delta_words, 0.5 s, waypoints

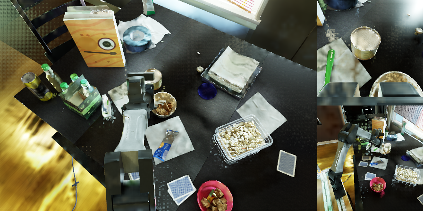R -46 728 424, 17 66 73, 98 -14 -11, 3. Camera 805, -1 87 49, 100 1 0

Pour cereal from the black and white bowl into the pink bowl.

R right 2 down 14 tipright 4 close 3
